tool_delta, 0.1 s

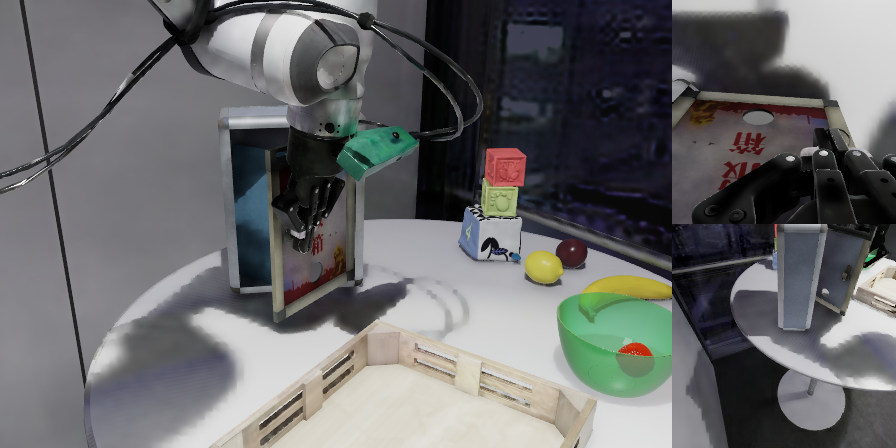R -45 335 785, -16 98 13, -57 2 -82, 6. Camera 473, 0 37 93, 100 0 0

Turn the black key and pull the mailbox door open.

R522492499493497480494
